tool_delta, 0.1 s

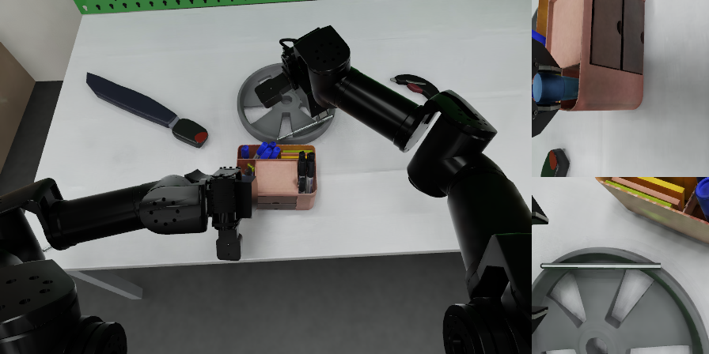R 90 731 573, 18 98 10, -43 -1 90, 74. L -85 734 361, 9 78 63, -100 5 7, 26. Camera 857, -4 89 46, 100 4 0

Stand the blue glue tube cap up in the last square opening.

R500500500500500500501 L505501506500501500474
